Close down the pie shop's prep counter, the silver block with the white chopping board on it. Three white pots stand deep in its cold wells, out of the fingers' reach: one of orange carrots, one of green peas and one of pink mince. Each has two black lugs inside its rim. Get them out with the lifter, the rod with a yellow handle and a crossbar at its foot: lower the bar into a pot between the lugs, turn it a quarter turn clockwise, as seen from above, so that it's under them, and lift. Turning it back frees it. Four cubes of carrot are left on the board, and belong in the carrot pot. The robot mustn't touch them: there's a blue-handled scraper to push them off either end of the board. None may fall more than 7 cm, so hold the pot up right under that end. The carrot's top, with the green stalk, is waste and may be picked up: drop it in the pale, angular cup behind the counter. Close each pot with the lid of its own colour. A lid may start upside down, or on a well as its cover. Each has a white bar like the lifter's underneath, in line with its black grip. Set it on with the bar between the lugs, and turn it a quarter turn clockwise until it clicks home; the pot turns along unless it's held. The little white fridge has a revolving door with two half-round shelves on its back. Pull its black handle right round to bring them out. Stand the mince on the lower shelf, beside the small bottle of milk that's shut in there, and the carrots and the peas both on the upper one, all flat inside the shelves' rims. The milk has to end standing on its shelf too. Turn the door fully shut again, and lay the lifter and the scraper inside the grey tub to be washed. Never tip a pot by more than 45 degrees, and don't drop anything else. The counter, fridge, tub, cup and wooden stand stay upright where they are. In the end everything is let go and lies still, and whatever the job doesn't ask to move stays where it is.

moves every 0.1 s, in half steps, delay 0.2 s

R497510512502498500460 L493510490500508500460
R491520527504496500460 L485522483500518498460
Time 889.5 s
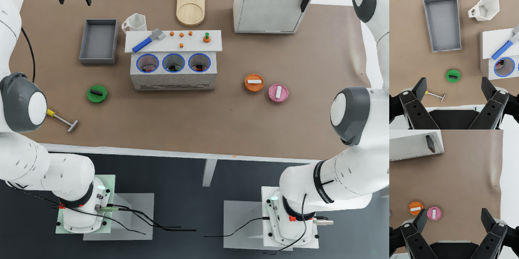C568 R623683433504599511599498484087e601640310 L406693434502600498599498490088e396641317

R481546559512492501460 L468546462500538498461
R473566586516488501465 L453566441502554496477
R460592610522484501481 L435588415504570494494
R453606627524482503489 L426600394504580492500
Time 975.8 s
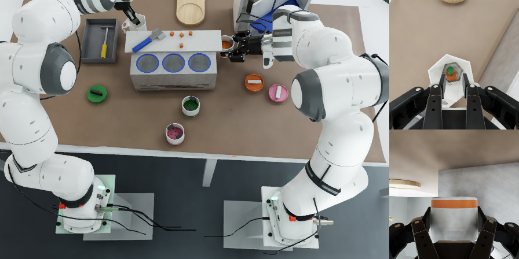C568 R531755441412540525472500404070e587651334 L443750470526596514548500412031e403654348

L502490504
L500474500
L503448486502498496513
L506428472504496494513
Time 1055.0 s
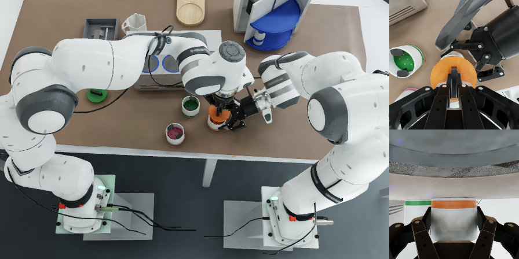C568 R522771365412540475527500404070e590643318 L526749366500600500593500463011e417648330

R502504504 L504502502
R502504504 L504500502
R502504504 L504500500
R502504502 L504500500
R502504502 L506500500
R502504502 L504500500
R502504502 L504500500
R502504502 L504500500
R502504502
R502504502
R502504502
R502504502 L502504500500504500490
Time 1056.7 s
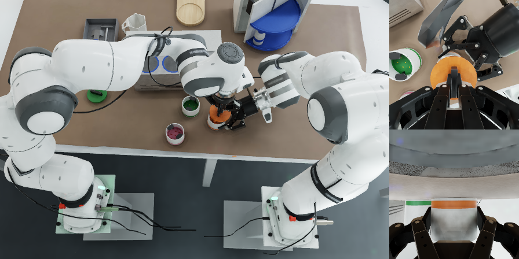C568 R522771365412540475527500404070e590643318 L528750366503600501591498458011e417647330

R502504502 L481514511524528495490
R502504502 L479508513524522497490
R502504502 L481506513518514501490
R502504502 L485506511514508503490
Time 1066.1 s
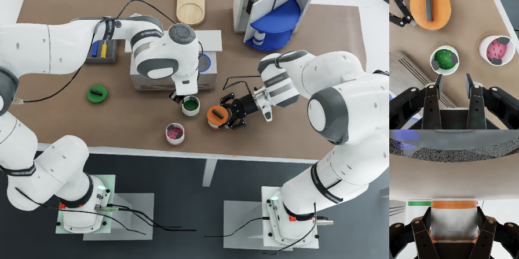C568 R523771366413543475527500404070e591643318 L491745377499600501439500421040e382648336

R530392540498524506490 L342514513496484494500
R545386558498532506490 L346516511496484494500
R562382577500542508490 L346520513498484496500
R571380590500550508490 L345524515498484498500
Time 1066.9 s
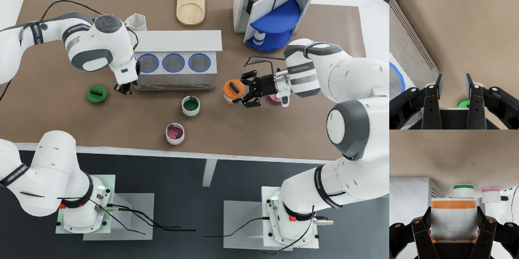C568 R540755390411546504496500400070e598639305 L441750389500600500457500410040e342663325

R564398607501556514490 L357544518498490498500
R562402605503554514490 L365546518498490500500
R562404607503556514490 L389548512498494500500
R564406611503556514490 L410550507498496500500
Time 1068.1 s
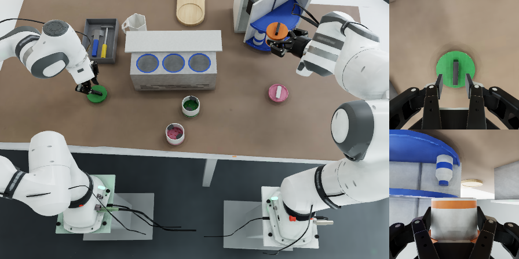C568 R580737441446545571422504438070e600639304 L403763397501600500471500404040e327675305

R496460542507512512490 L498506498
R489460525507506510490 L498504498
R483460513507504510490 L498504500
R480460507507502510490 L496502500
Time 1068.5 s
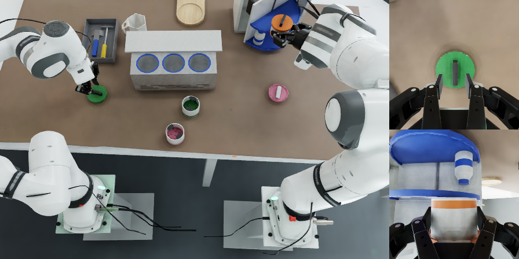C568 R586737451456545578414502450070e598640311 L403764396501600500469500405040e327675305

R480460505507502510490 L496502500
R480460505509502510490
R480462503506500508490
R484466501506498506490
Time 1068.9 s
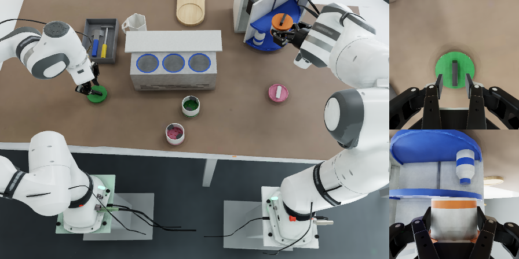C568 R586737452456545578413502451070e598640311 L403764396501600500468500405040e327675305

R490474497506498504490
R496480492
R498488492
R499496490
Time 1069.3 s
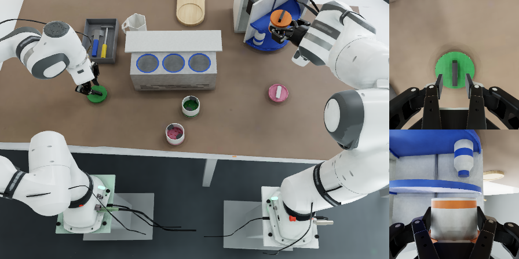C568 R584734453456542579413501451070e598640311 L403764396501600500468500405040e327675305

R501502490
R502504492
R504504494
R504502498
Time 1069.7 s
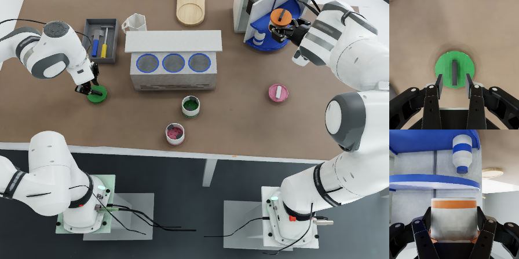C568 R584732453455541580413500451070e598640310 L403764396501600500468500405040e327675305

R504500500
R504498502
hold
hold
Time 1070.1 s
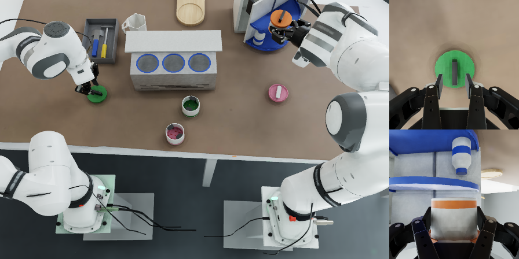C568 R584732452455541579413500450070e598640309 L403764396500600500468500405040e328674305

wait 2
R496502506 L502504500
R495504512498500500490 L502508500
R487510527 L502520498
R482514539496502500490 L500530498
R475520551 L500538498
R469528562494502500490 L502540498
R472536564492502498490 L502532500
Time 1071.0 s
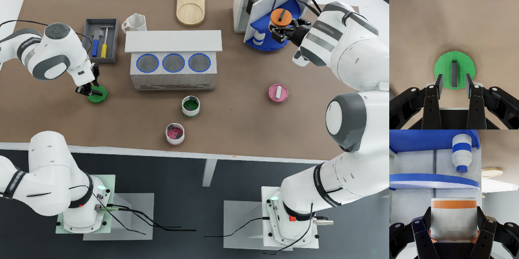C568 R583731453455540580413500450070e598640310 L403766396500600500468500405040e328674306

R473538562492502498490 L504524502
R481542551492504498490 L506516504
R484542543492504500490 L506510504
R490542533492504500490 L506506504
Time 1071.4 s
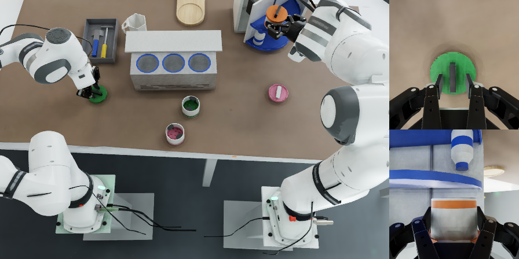C568 R580732458454540579414500450070e597641315 L402771396501600500468500405040e328674306

R493540526494504498490 L508506504
R493536522494504498490 L508506504
R493532520 L508506504
R491526521 L508504504
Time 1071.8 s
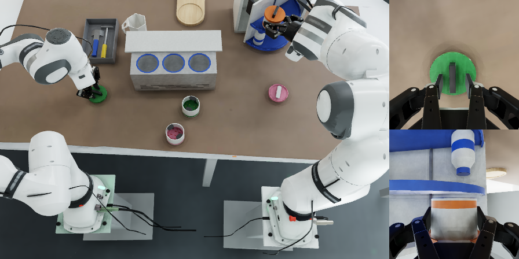C568 R579735460454540579413499450070e596643318 L402771396501600500468500405040e328674306

R491524521 L506504502
R491522521 L502500504
R493522520
R493522520 L498498504
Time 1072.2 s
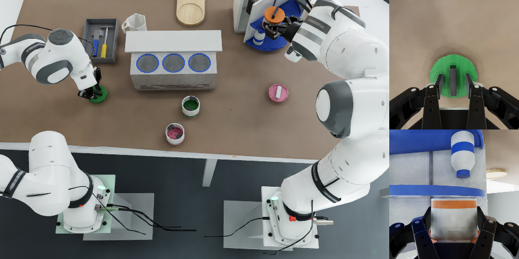C568 R579737461454541579413498451070e596643319 L403772396500600500467500406040e328674307

R493520518 L496498504
R497516514498500498517 L496498504498498500460
R498510508498500498517 L498498502498498500460
R502506500498500498517 L500500500498500500461
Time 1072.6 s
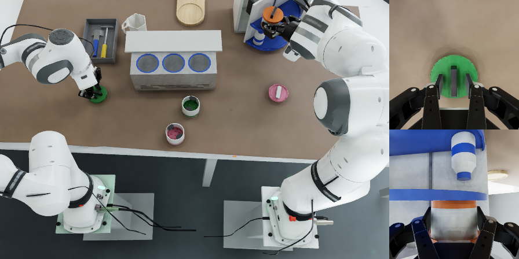C568 R578738463455542579413499451070e595644321 L403772396500600500468500405040e328674308

R504506496498500500514 L500500498498500500477
R502502494 L500500496498500500490
R500500494 L500500496498500500490
R500500494 L500500496498500500490
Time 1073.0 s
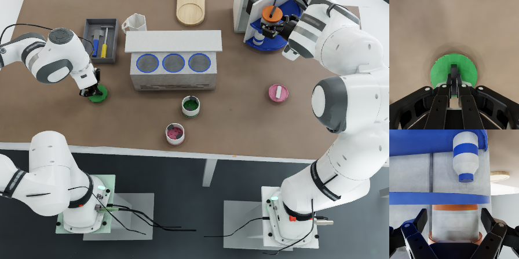C568 R578739464455542579413499451087e595644323 L403772397500600500469500405011e328674308

R500500494
R500500494
R500500494
R500500494
R502498492 L500490496
R502496492 L500482496
R505488488 L518460493
R507482484 L535440490
R513478473 L573428482
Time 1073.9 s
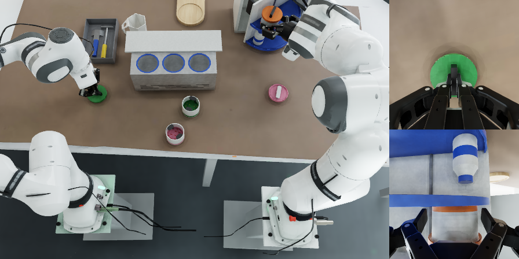C568 R578740463455543579413499451087e595644322 L403771396500600499469499405011e328674308

R518474465 L603428476
R525472453 L636434466
R529472444 L658438461
R532474428 L666440459
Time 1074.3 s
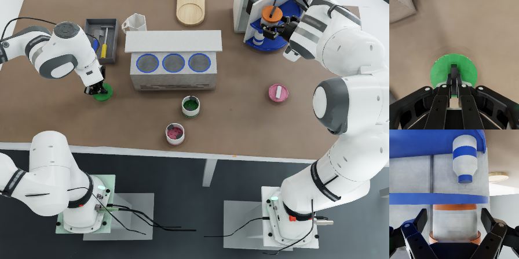C568 R579739462456543579413499451087e595644321 L413762393501600499469499405011e330672311

R533474416 L666440461
R512476395500488500500 L656444467
R489478380500478500500 L647446472
R446486363500464500500 L633450479
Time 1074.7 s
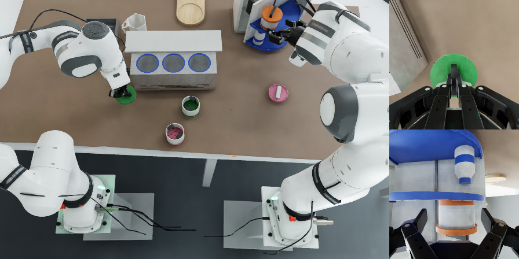C568 R584738454456544578412499452087e597641314 L439754385502600498468499405011e337667324

R414494351498454500500 L625454481
R389504346498448500500 L594464491504496500490
R375510347498444502500 L568472498
R365518351498444502500 L534482504
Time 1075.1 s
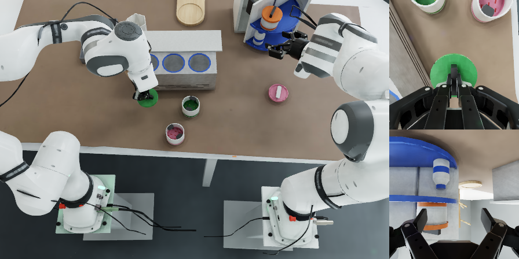C568 R579739439447546571420500440087e599638304 L459748379500600498468498405011e350660333

R364522355498444502500 L514488507
R364528361500444502500 L504492508
R364530365504442502500 L502492506
R367532373506444504500 L502494504
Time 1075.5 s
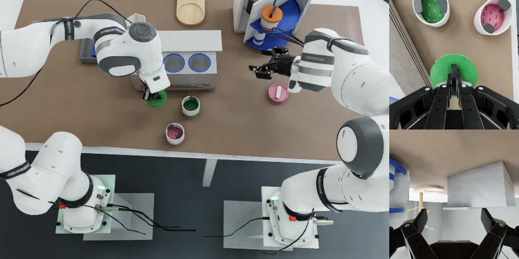C568 R557744416427548549444498417087e600637295 L467745378498600500468500405011e358656335

R371536381506444504500 L500496504
R378542395506448506500 L496498502
R383548406506450506500 L496498502
R385558420504454506500
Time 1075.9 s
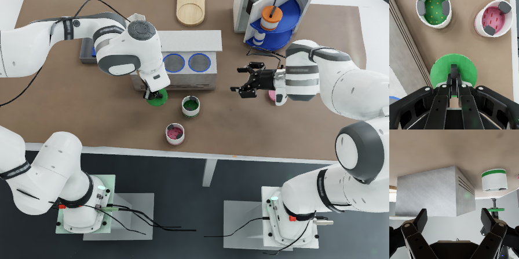C568 R539749399416546529466497406087e599637295 L467744379499600500469500405011e358656335

R388564430504456506500
R395562452504466506500 L500500496
R404560471504474508500 L500500494
R426546494504484508500 L498502496
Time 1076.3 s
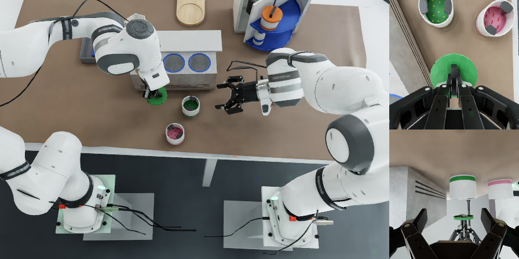C568 R521756383410544508490498401087e595638301 L467744380500600500470500404011e357656335

R444536507504492506500 L498502496
R465520516504498506500 L498502496
R477506517504500506500
R485498515504500506500
